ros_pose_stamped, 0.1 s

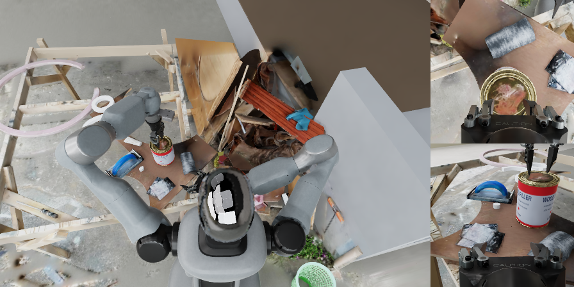R 328 148 81, 41 75 -52, 87 -49 0, 76. L 488 272 151, 1 0 -100, -98 21 0, 51. Camera -187 41 1190, 54 -3 -84, -1 -100 2
right_pose: {position: {x: 0.3282, y: 0.1477, z: 0.0812}, orientation: {x: -0.751, y: -0.441, z: -0.423, w: 0.250}}
right_gripper: {position: 0.0759}
left_pose: {position: {x: 0.4881, y: 0.2716, z: 0.1507}, orientation: {x: -0.629, y: 0.777, z: -0.001, w: 0.002}}
left_gripper: {position: 0.0512}

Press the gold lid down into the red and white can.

right_pose: {position: {x: 0.3282, y: 0.1477, z: 0.0812}, orientation: {x: -0.750, y: -0.442, z: -0.423, w: 0.250}}
right_gripper: {position: 0.0754}
left_pose: {position: {x: 0.4883, y: 0.2713, z: 0.1510}, orientation: {x: -0.629, y: 0.777, z: -0.002, w: 0.003}}
left_gripper: {position: 0.0342}
